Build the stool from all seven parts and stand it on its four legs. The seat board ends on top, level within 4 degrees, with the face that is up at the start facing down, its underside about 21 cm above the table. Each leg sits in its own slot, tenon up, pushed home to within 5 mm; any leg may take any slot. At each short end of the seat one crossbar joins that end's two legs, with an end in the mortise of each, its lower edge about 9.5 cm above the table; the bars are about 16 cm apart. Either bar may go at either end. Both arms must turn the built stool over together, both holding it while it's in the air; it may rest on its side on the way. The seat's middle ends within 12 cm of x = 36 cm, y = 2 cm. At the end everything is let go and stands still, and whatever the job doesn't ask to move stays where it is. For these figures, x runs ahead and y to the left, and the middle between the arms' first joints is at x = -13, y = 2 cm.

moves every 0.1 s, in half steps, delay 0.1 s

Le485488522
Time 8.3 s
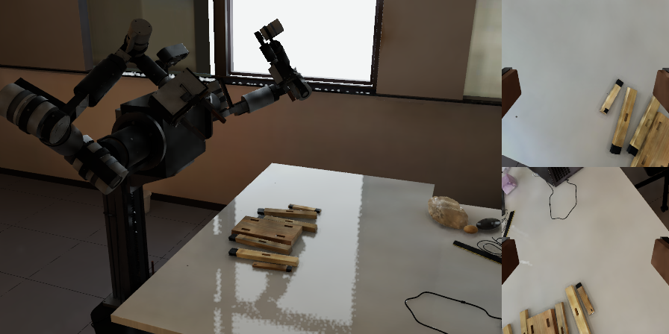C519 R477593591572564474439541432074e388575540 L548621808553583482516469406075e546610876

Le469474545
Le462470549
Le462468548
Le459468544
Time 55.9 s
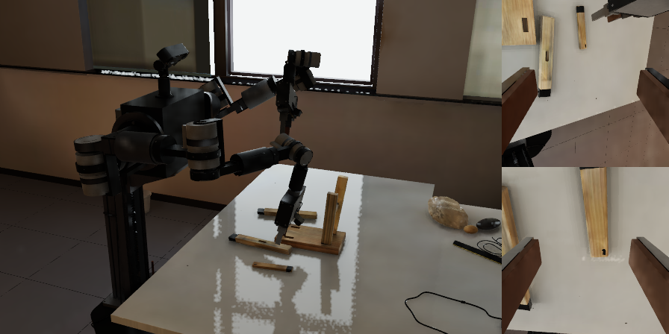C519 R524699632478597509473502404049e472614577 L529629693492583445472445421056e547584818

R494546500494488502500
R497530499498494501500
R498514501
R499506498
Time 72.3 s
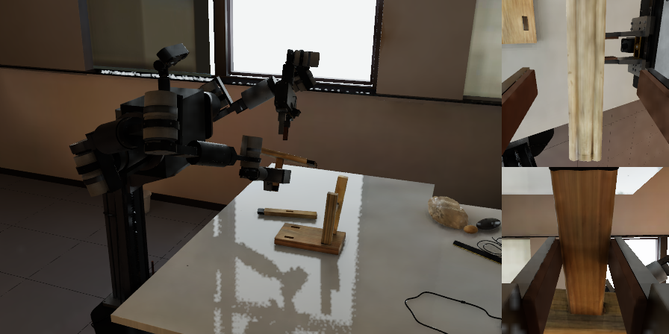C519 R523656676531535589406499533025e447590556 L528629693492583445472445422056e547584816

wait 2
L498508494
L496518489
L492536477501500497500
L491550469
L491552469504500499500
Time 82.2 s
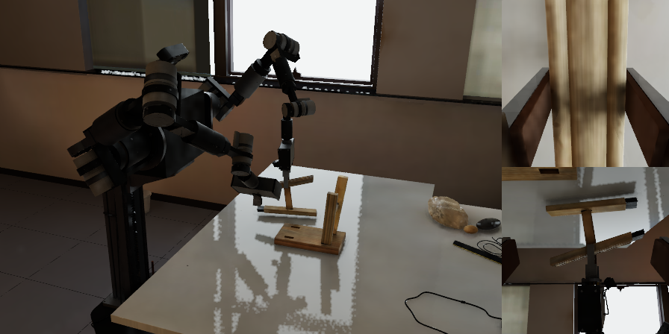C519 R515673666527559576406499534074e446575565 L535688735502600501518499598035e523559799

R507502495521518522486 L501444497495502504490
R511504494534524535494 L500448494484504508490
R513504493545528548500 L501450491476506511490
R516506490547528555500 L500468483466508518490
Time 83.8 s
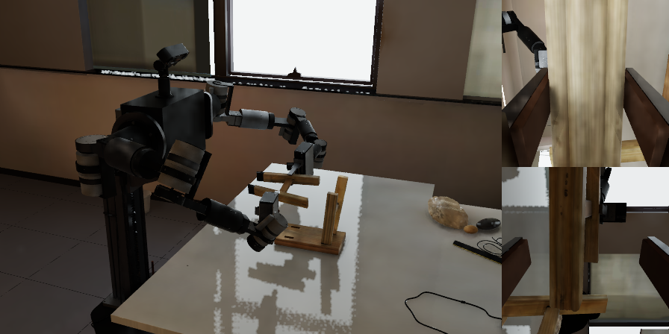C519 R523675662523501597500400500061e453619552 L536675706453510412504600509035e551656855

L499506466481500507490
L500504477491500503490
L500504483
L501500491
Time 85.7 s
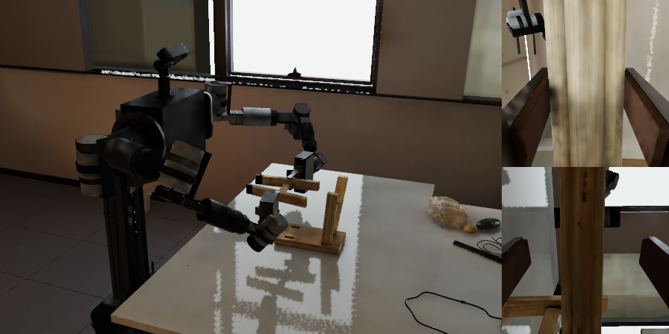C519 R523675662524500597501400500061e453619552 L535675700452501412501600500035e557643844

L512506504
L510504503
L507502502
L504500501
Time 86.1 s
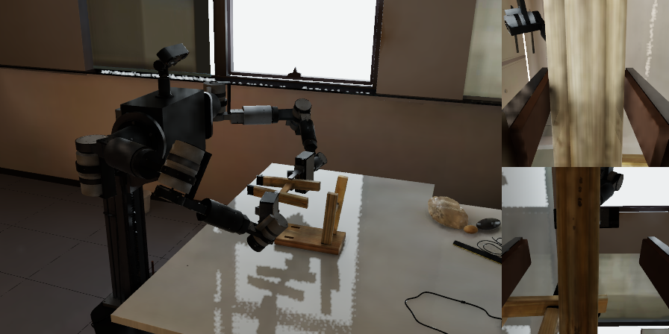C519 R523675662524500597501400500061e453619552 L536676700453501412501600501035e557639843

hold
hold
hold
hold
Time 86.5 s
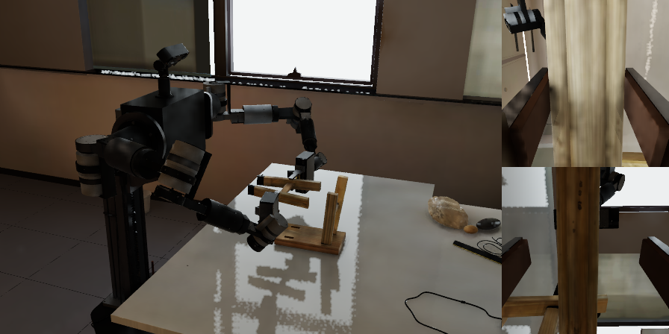C519 R523675662524500597501400500061e453619552 L536676700453501412501600501035e558637842

hold
hold
R503502508500500500491
R503504514502502499491
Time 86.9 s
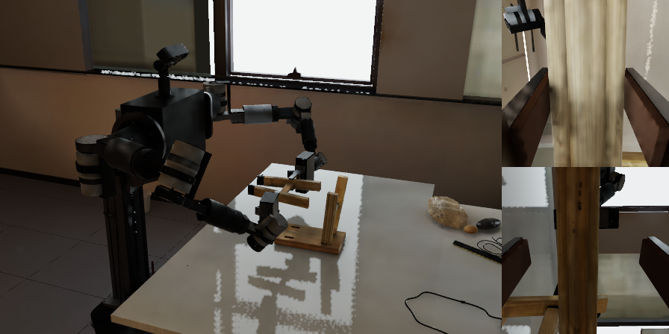C519 R523675662524500597501400500056e454620552 L536676700453501412501600501035e558637842

R506506530504502499500
R508506542506500498500
R509504548
R510504547502500499500
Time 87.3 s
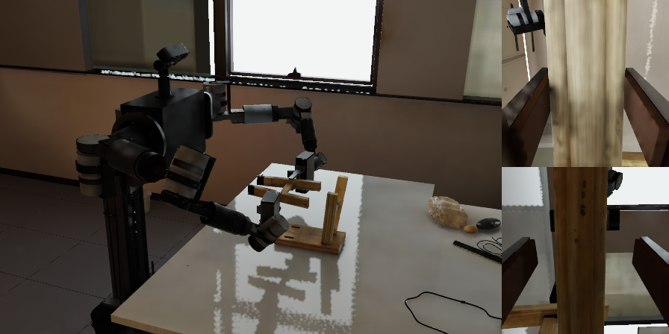C519 R525676670524497597500400497053e457624555 L536676700453501412501600501035e558637842

R508502542
R508500533
R505498520500500500460
R501498510500500500460
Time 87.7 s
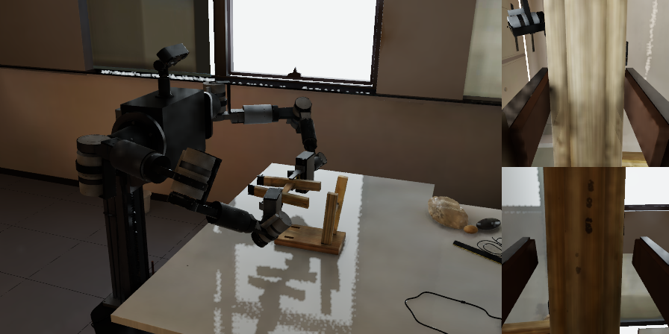C519 R527677677525497597500400497035e460626558 L536676700453501412501600501035e558637842

R499500504500500500467
R499500503500500500467
R500500500502500499467
hold
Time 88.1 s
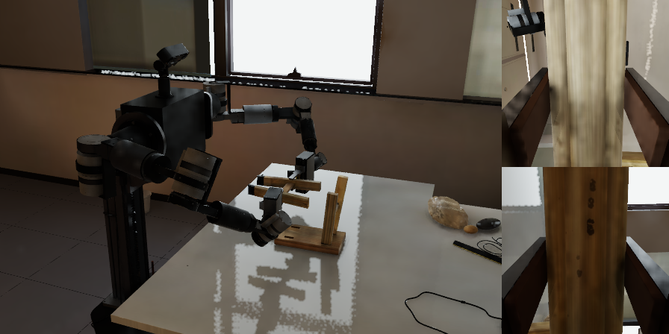C519 R527677677525496597500400496035e461626559 L536676701453501412501600501035e558637842

hold
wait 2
R501498502499500496490 L500500500497500499490
R501498502496500495490 L498500501498500494490
R500500500491500480490 L496500501493500481490
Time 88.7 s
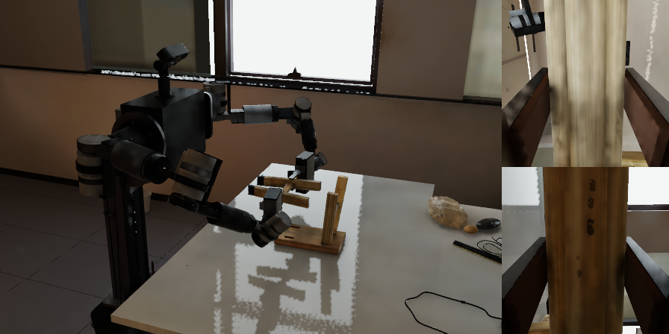C519 R527677677525497597495400498035e460627558 L536676701454502411506600499035e557638843

R500500500488498466490 L498500501489500468490
R502498499482498449490 L498502501482500449490
R502498499474498433490 L498500501475500435490
R502498499469498426490 L498502501472500427490
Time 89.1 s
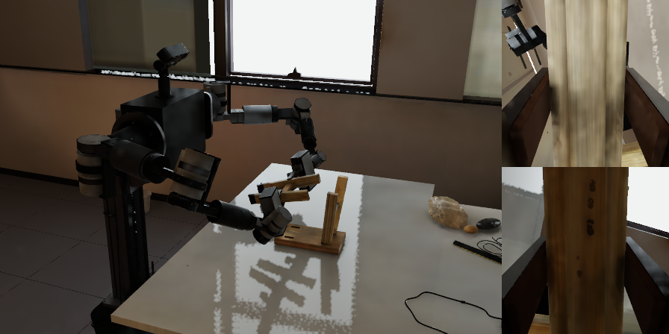C519 R527677677523502597460409512035e459626557 L536676701455506411540590486035e557640846

R502500499468498422490 L498506501472500421490
R502502499469498420490 L500510500472502421490
R504504499469500420490 L500514500470502422490
R502506499470500422490 L502516499470500422490
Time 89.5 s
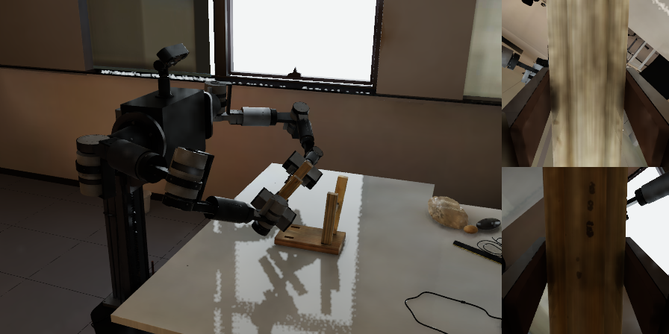C519 R528678676527512596415456529035e456626554 L536678700461513409585544470035e555647851

R500506500471500423490 L504516499473500423490
R502508499475502435490 L504514499477500434490
R499508498478502444490 L504514499480500443490
R498506501485500463490 L502512499487502462490
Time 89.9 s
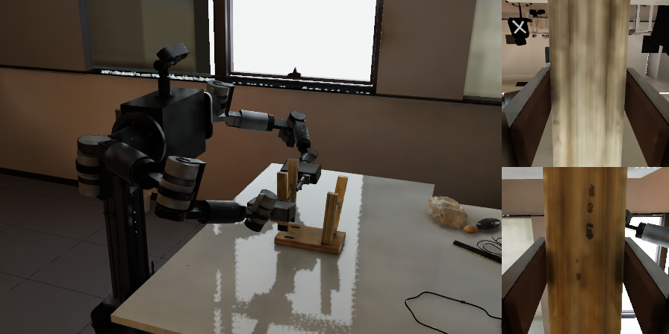C519 R529680676535515592406511534035e452630550 L537681700468514406594489466035e552657854

R500506500493500479490 L499510498493502479490
R500504500496500489490 L501508497497500491490
R500502500 L500504500
hold
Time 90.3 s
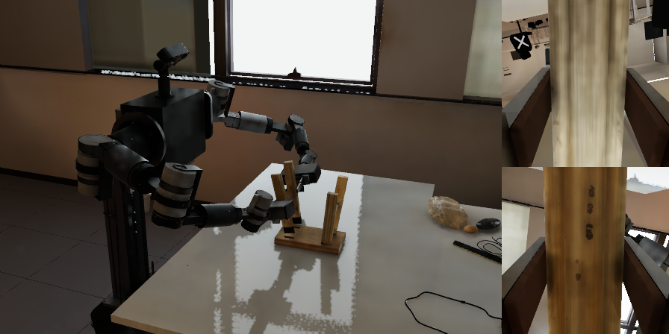C519 R529681676537515592408521533035e451633549 L538682700469514406592480466035e550660854

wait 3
R500502500 L500502500
R500504500 L500504500
R500508500 L502506499
R502510499497500499490 L502508499
R502510499 L500506500502502499490
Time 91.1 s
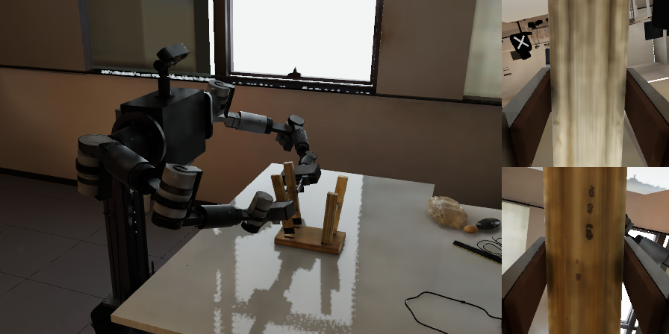C519 R529683676537516592408521533035e451634549 L538683700469514406592479466035e550661854

R500506500498500501490 L501504502
R500508500 L502506499
R500510500 L502510499499500503490
R500508500 L500508500
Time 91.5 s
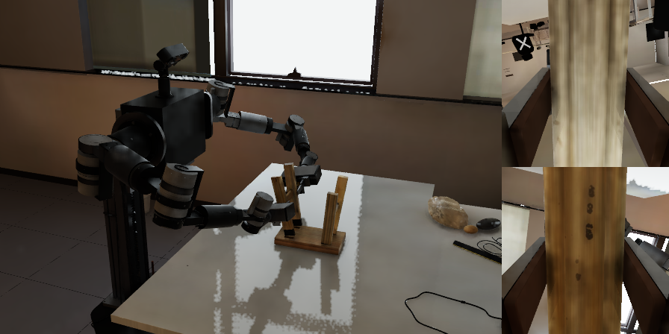C519 R529684676537517592408521533035e452634550 L538685700468514406592480465035e550661854

R500506500 L500508500
R498504501 L498504501
R496502501 L494502502
R492502503501500497490 L492502503
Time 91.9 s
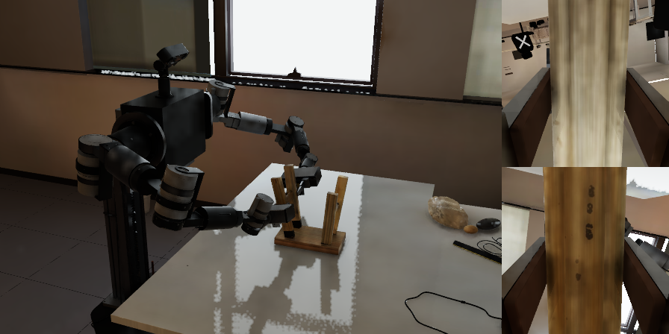C519 R529685676537517592408521533035e451635550 L537685700468514406592480465035e550662854

R491502503 L491502503
R496504501501500502490 L496504501
R502506499501500504490 L502504499499500504490
R504508499504500505490 L506506498500500506490
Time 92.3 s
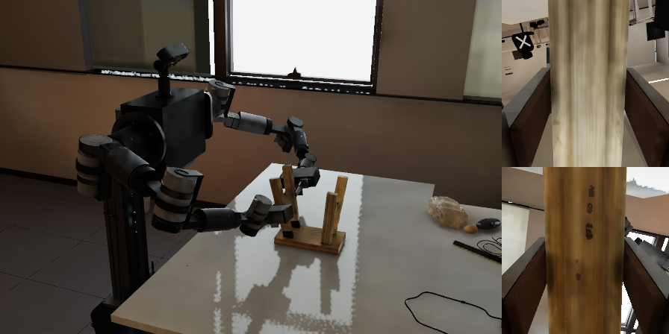C519 R528686676537516592408520533035e451636550 L537686700468514406592481465035e549663854

R506508498504500505490 L508510497500500506490
R504506499 L504506499
R502502499
hold
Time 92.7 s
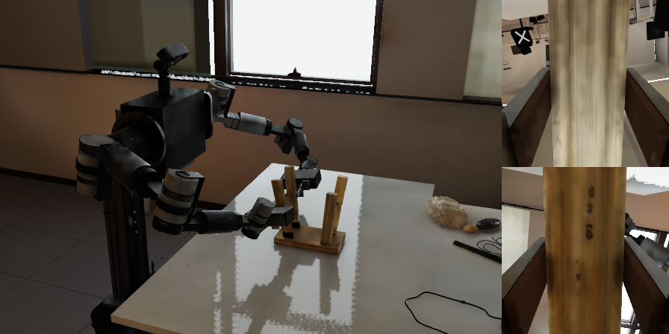C519 R529687676536515592407518534035e451638550 L537687700467512406592483465035e549664854

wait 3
R502506499501500502490 L504504499501500504490
R504510499503500503490 L506508498
R508514497506500504490 L508514497500500506490
R509518495504500505490 L508518497498500507490
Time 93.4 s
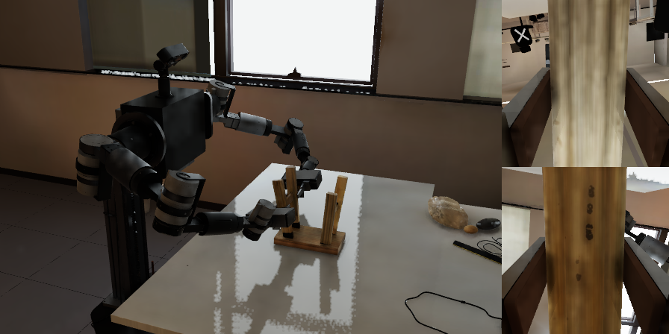C519 R530688676536513593407514534035e452640551 L539688700466511406593487465035e549665853

R505518496 L506516498
R502512499503500501490 L502510499499500503490
R502512499 L503510501
R501514497 L503512501
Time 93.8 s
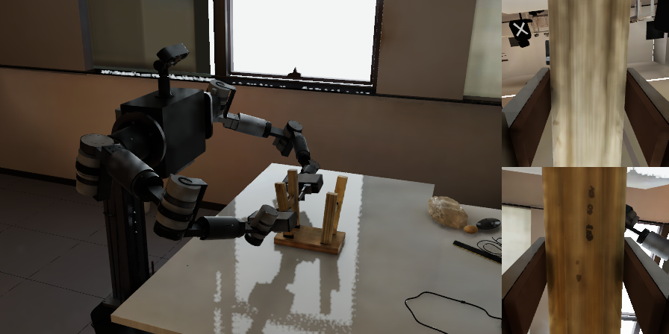C519 R531689676536511593407512534035e452642551 L539690699466509406593489465035e548667852

R499514498501498497490 L502512499498500501490
R499514498 L500512500
R499514498 L500512500
R500512500 L502510499
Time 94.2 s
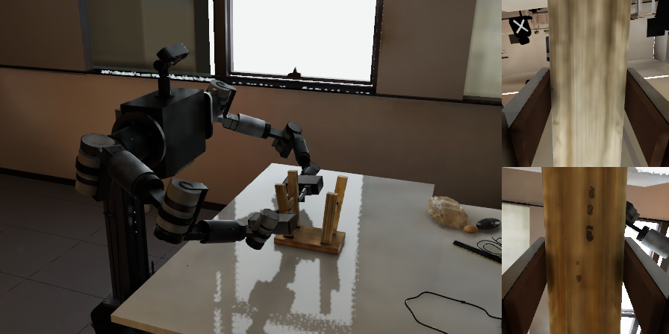C519 R531691675535510593407513534035e452644551 L539691699466508406593489465035e547669852

R500510500 L502508499
R499508498 L500508500
R499504498 L500504500
R497500499 L500500500
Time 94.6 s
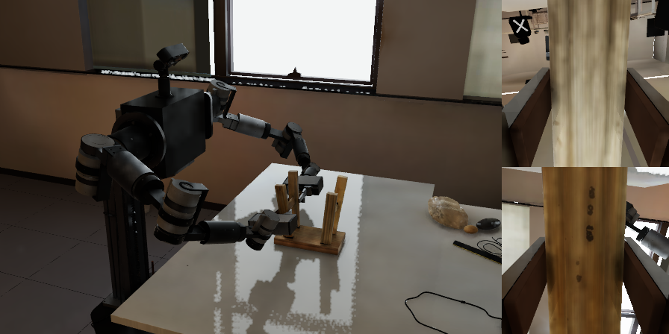C519 R531691675535510593407513534035e452645552 L539691699466508406593489465035e547669852

R497500499
R500500500 L501500502
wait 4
R499498498 L500500500
R499496498 L500496500
R500480500 L500480500
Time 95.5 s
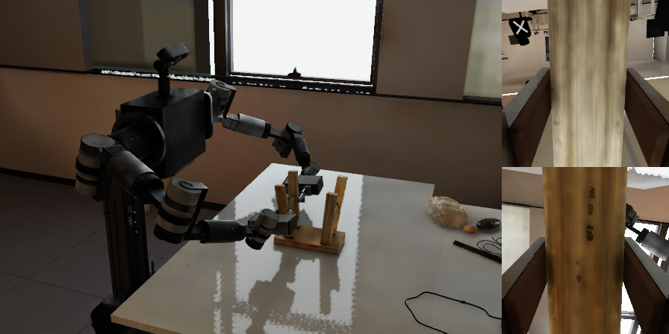C519 R530690675535511593407513534035e452642551 L539690699466509406593489465035e548667852

R500464500 L500466500
R502448499500500500490 L501450502
R502436499 L501436502500500500490
R502430499501500504490 L502430499502500506490
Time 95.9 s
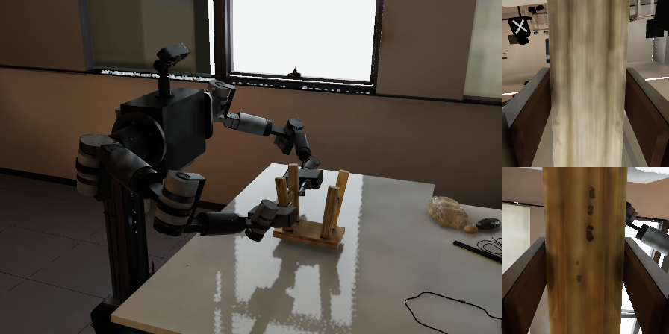C519 R530681675535511593407511534035e452635550 L539681700466509406593490465035e550662853

R502428499503500509490 L502428499503500509490
R504426499505500515490 L503426501505500515490
R504428499507500521490 L504426501507500521490
R508436499510498528490 L506436500510498528490
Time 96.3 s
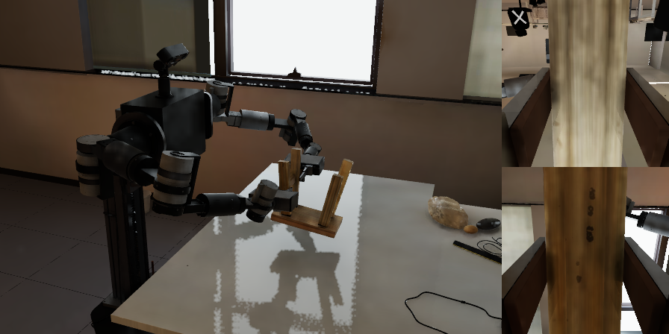C519 R531666675534511594406497534035e452622550 L540666700465509407594504465035e553650854

R510440499512496534490 L506440500513498536490
R512458498514496544490 L508458499515498543490
R514474497516498550490 L510472499517498549490
R516488498518498555490 L512486498518496557490
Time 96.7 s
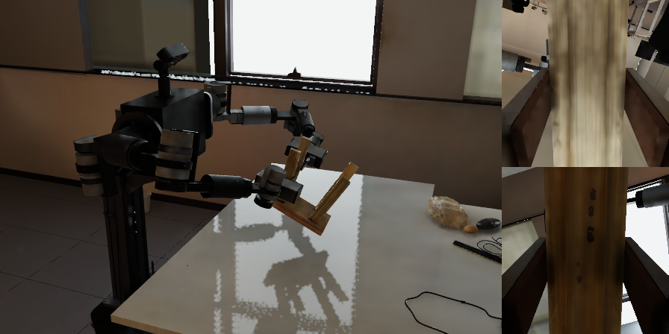C519 R533656675527511596412462529035e455611555 L541657699464508407587539470035e555640853

R518496498520496561490 L512494498520496561490
R520500497520496563490 L513498500520496563490
R518500498519496565490 L515498499522496567490
R518500498520496567490 L514496497520496569490
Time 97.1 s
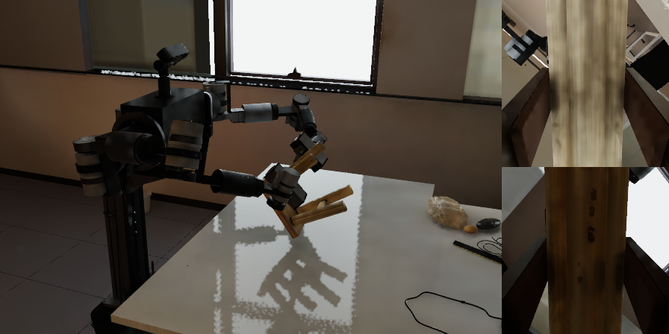C519 R537656674519507598442420517035e460609561 L544657699464505407557581482035e556634851

R519502500520496567490 L514498497520494567490
R521502499518494570490 L515498499518494570490
R519500500518494568490 L515496499518496568490
R518500498518496568490 L514498497518496568490
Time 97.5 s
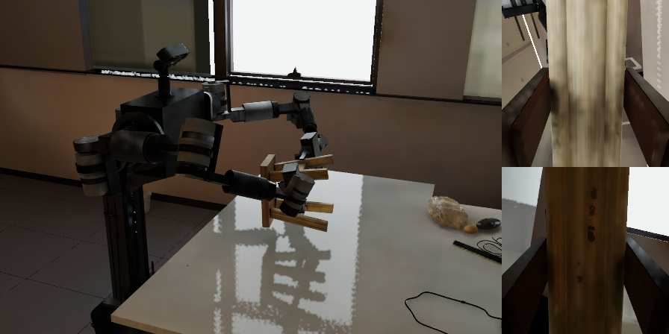C519 R541656673513501599491400503035e466610568 L547656699466500406507600497035e557631849

R518502498518496570490 L514498497517494571490
R519502500516496569490 L514498497516496569490
R519502500516496569490 L514498497516496569490
R516508498514496569490 L514504497514496569490
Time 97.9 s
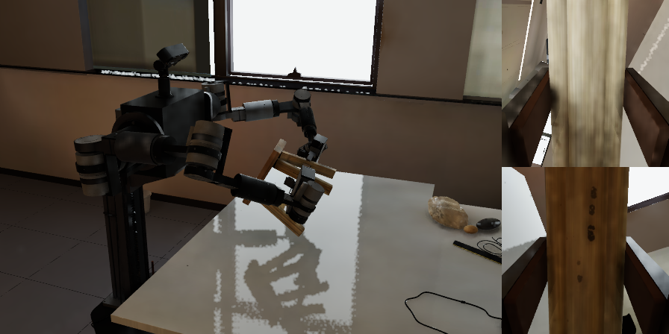C519 R545656673511495599544411490035e470614573 L550656698472495404454588509035e557629848

R516514498514496569490 L512510498514496569490
R516528498514496563490 L512526498513496566490
R515540499513496561490 L512538498511496562490
R511554500509498556490 L508552499512496557490
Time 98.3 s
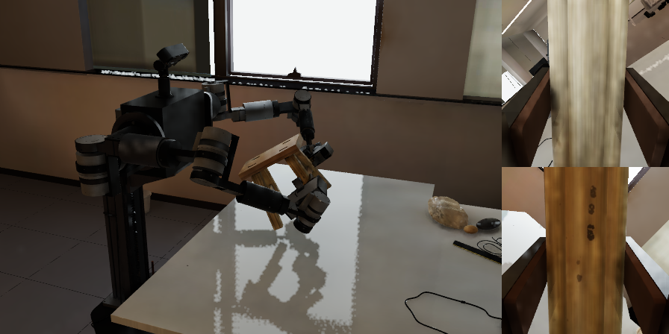C519 R548661672512490599582446485035e473620578 L553661698478492403417554514035e557632846

R509562501509498550490 L506560500510498552490
R507564502508498542490 L506564500507498542490
R504566501506498534490 L504564499506498534490
R503566501505498526490 L502564499504500528490
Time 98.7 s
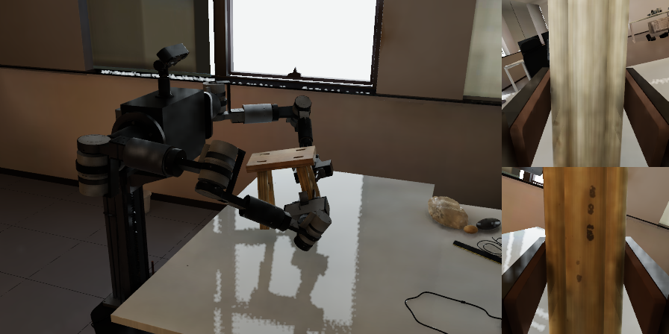C519 R550675672514489598596476484035e475631581 L554675698483491402404523515035e557638843

R501566502505500520490 L502566499503500520490
R499562503502500512490 L502562499503500514490
R499558503501500508490 L500558500501500508490
R501546502 L500546500
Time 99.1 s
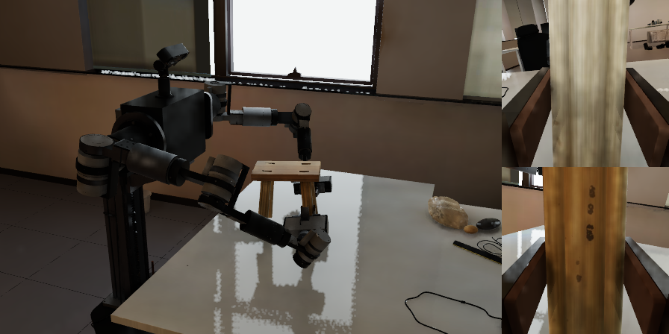C519 R550688672515489598598486483035e476641585 L554688698484491402402513515035e557645840

R500534500 L500534500
R498522501 L500520500
R499514503 L500512500
R501510502 L502510499
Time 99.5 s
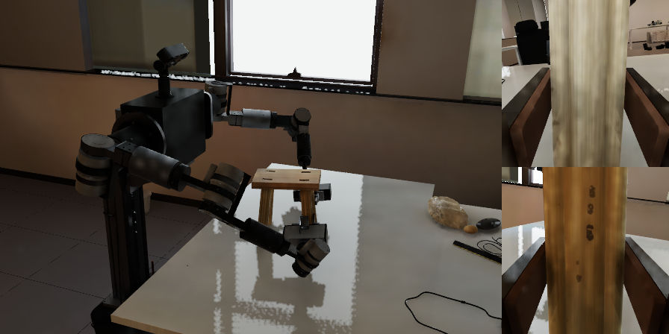C519 R550694672515489598598487483035e476646587 L554693698484491402402512515035e556649838

R500510500 L502508499
R500508500 L500506500
R500506500 L500506500
R500504500
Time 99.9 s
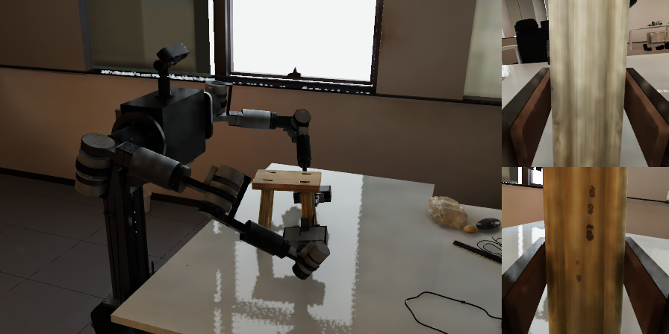C519 R550695672515489598598488483035e476648588 L554695698484491402402512515035e556650838

R501502502
R499502503
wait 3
R500500500500500500526 L500500500501500502526
R500500500500500500526 L500500500501500502526
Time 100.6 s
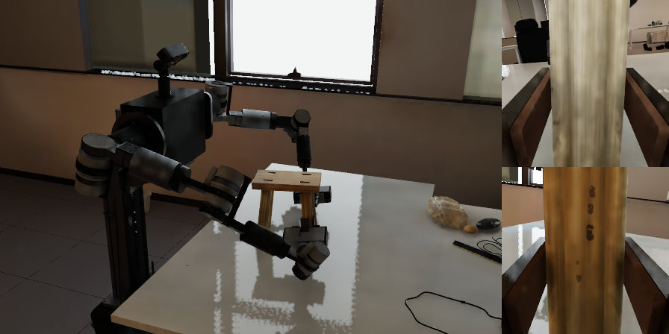C519 R550695672515489598598487483043e476648588 L554695698484491402402511515042e556651837

R500500500500500500517 L500500500500500500518
hold
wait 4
R499498490 L501498510
R497498480 L503496520
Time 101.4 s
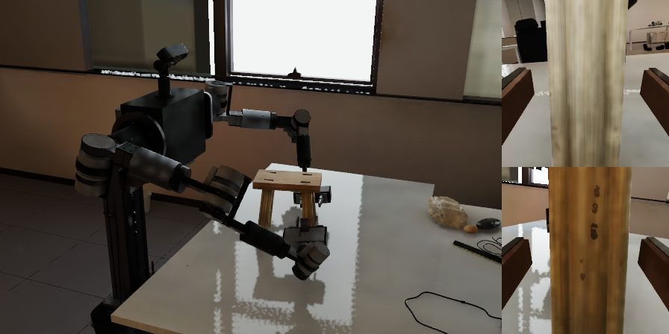C519 R550695671515489598598488483060e476648587 L554695698484491402402511515060e556650839

R494496460 L508494540
R493492443 L511492555
R492490435 L514490563
R491492433 L513490566
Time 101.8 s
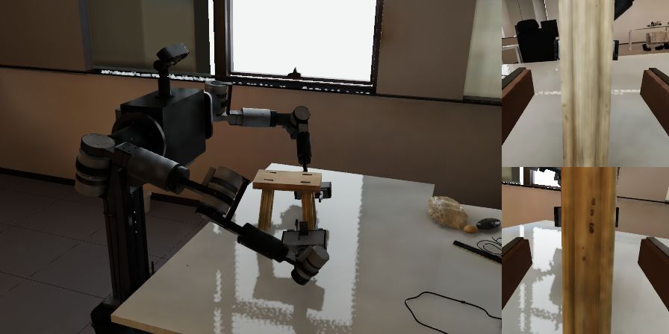C519 R548694661515488598598488484060e474647582 L556693709484491402402511515060e555647847

R492492441 L512490557
R493494450 L511492549
R496496470 L506496530
R500498489 L502498512
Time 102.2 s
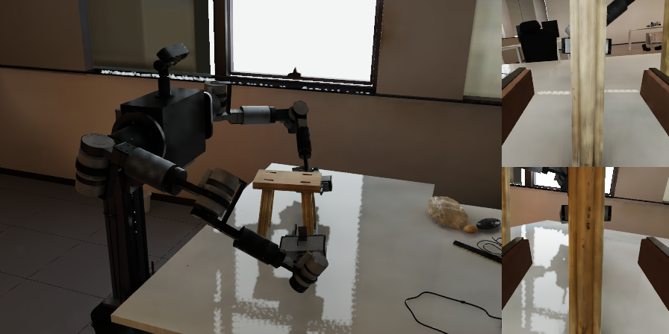C519 R546693651515489598598487483060e472646577 L558692719484491402402511515060e554645855

hold
hold
hold
hold
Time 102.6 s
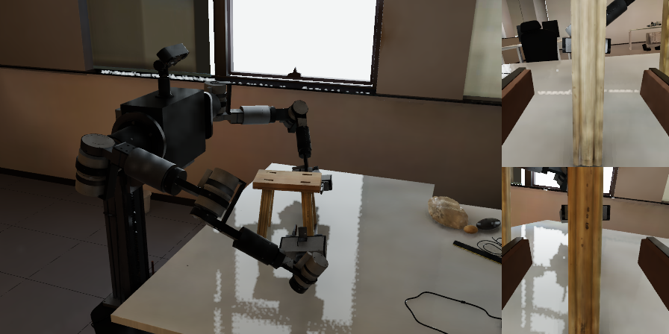C519 R546693650515489598598488483060e472646577 L558692720484491402402511515060e554644856

hold
hold
hold
hold
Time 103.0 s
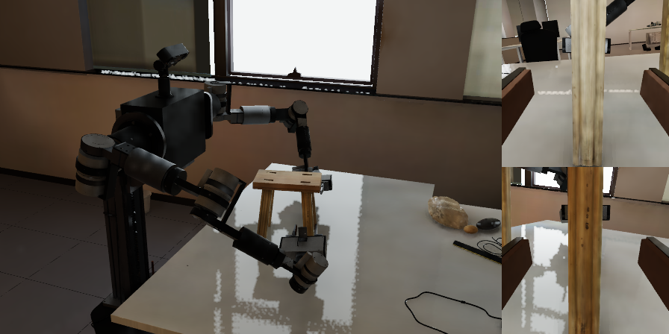C519 R546693650515489598598488483060e472646577 L558692720484491402402511515060e554644856

hold
hold
hold
hold
